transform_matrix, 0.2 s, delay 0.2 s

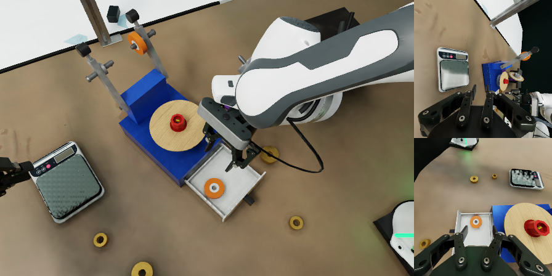R 356 -126 137, -14 47 -87, 94 33 2, 68. L 472 269 220, 26 -70 -66, 10 -66 74, 30. Camera 136 4 788, 39 -18 -90, -42 -91 0
right matrix: -0.295 0.945 -0.142 0.356 0.822 0.327 0.467 -0.126 0.488 0.021 -0.873 0.137; gripper: 0.068
left matrix: 0.961 0.101 0.258 0.472 0.259 -0.662 -0.704 0.269 0.100 0.743 -0.662 0.220; gripper: 0.030

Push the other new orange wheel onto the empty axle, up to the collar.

right matrix: -0.276 0.940 -0.202 0.344 0.743 0.342 0.575 -0.128 0.609 0.008 -0.793 0.121
left matrix: 0.961 0.100 0.258 0.472 0.258 -0.660 -0.705 0.269 0.100 0.744 -0.661 0.220
